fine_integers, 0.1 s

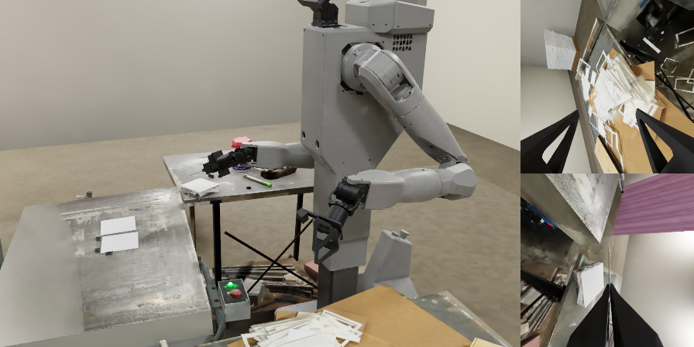R 435 -364 151, 60 -66 -45, 24 -40 89, 1. L 344 519 196, 66 44 -61, -36 -53 -77, 89. Base. Camera 946 1769 932, -31 -89 -34, -94 33 0
43492,-36369,15120,19746,6614,5179,139,34353,51885,19616,-21528,8437,-6556,8851,0,0,0

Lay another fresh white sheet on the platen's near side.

44359,-35091,15297,19330,7453,5714,0,34352,51884,19614,-21535,8417,-6566,8997,-2,8,-1
